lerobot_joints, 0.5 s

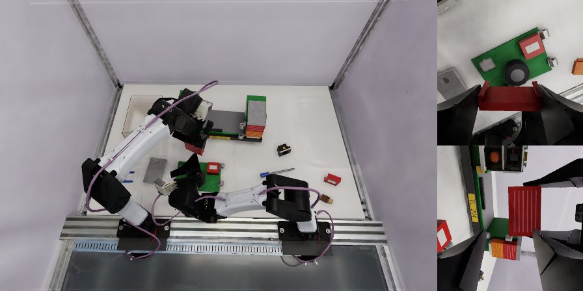R joints 85 114 69 20 68 -66, 204 114 174, 95 26 -15, 15 2 99, 61. L joints -34 90 88 -63 2 -8, 274 110 200, 33 -27 -90, -46 -88 9, 72. Camera -173 12 956, 50 1 -87, 2 -100 -1
{"right_j1.pos": 85.5, "right_j2.pos": 113.9, "right_j3.pos": 69.2, "right_j4.pos": 20.1, "right_j5.pos": 68.1, "right_j6.pos": -65.8, "right_grip.pos": 68, "left_j1.pos": -33.8, "left_j2.pos": 89.6, "left_j3.pos": 88.0, "left_j4.pos": -63.1, "left_j5.pos": 2.5, "left_j6.pos": -7.9, "left_grip.pos": 81}

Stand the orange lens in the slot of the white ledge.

{"right_j1.pos": 85.5, "right_j2.pos": 113.9, "right_j3.pos": 69.2, "right_j4.pos": 20.1, "right_j5.pos": 68.1, "right_j6.pos": -65.8, "right_grip.pos": 69, "left_j1.pos": -22.1, "left_j2.pos": 84.9, "left_j3.pos": 91.8, "left_j4.pos": -69.8, "left_j5.pos": 2.0, "left_j6.pos": -5.3, "left_grip.pos": 35}
